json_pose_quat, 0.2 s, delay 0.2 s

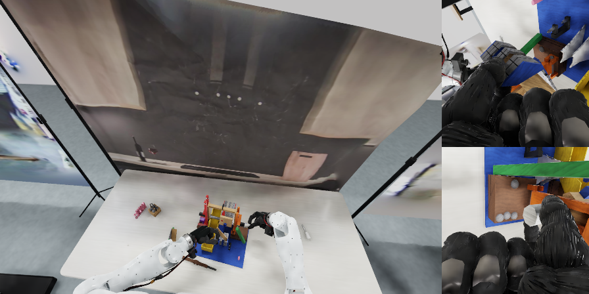R 454 -182 155, -23 88 -42, -68 17 72, 15, tips 0 -126 181, -7 -160 180, -4 -125 121, 9 -127 111, 20 -126 101. L 349 -21 201, -22 -97 -11, 92 -16 -35, 0, tips 12 134 178, 3 155 177, 1 125 124, 13 124 111, 23 124 101. Camera -57 -39 1274, 71 3 -71, 5 -100 1
{"right": {"position": [0.454, -0.182, 0.155], "rotation": [0.109, -0.370, 0.755, 0.529], "gripper": 0.015, "thumb": [0.000, -0.126, 0.181], "index": [-0.007, -0.160, 0.180], "middle": [-0.004, -0.125, 0.121], "ring": [0.009, -0.127, 0.111], "little": [0.020, -0.126, 0.101]}, "left": {"position": [0.349, -0.021, 0.201], "rotation": [0.316, 0.488, 0.563, -0.587], "gripper": 0.000, "thumb": [0.012, 0.134, 0.178], "index": [0.003, 0.155, 0.177], "middle": [0.001, 0.125, 0.124], "ring": [0.013, 0.124, 0.111], "little": [0.023, 0.124, 0.101]}}

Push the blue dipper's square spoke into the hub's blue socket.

{"right": {"gripper": 0.000, "thumb": [-0.001, -0.126, 0.181], "index": [-0.007, -0.161, 0.180], "little": [0.020, -0.126, 0.100]}, "left": {"position": [0.374, -0.023, 0.234], "rotation": [0.241, 0.447, 0.579, -0.638]}}
